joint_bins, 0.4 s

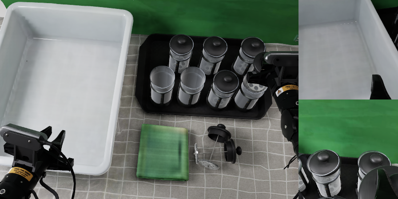R joints 5 90 -69 2 7 -1, 490 -244 268, 91 9 -40, 10 -100 1, 26. L joints -13 40 -46 2 40 -2, 245 249 288, 84 -17 -51, -20 -98 0, 25. Camera 14 21 1014, 42 3 -91, 8 -100 0

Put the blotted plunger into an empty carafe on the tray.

128 129 135 133 120 124 0 128 128 128 128 128 128 66
